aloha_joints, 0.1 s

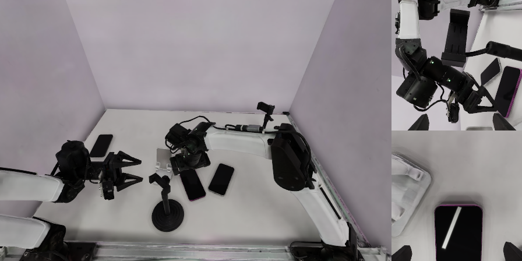R joints 59 134 115 -54 12 35, 300 29 67, 31 13 -94, 37 -93 0, 94. L joints -15 72 12 52 71 82, 191 183 184, 5 -100 -5, -26 4 -96, 63. Camera -171 3 672, 75 0 -66, 1 -100 2
[-0.262, 1.259, 0.212, 0.910, 1.239, 1.435, 0.66, 1.024, 2.345, 2.001, -0.944, 0.205, 0.609, 1.00]

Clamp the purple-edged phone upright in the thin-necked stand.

[-0.281, 1.238, 0.238, 0.892, 1.304, 1.490, 0.66, 1.024, 2.345, 2.001, -0.944, 0.205, 0.609, 1.00]
